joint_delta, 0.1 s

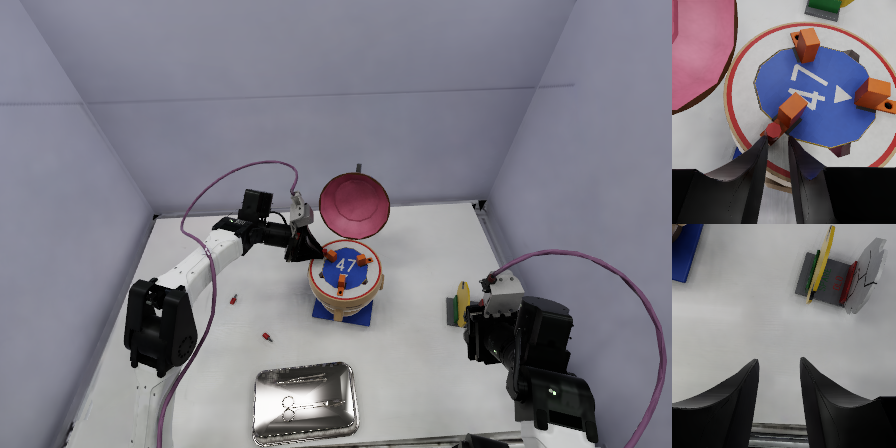R joints -16 41 50 -50 -15 -13, 216 -327 220, 76 5 -64, 7 -100 0, 34. L joints -20 131 114 -28 62 37, 466 -14 171, 0 -95 -32, -100 -3 9, 18. Camera -46 -53 878, 65 -1 -76, -4 -100 -2

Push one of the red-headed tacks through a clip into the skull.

R500500500500500500501 L510455551379457421510
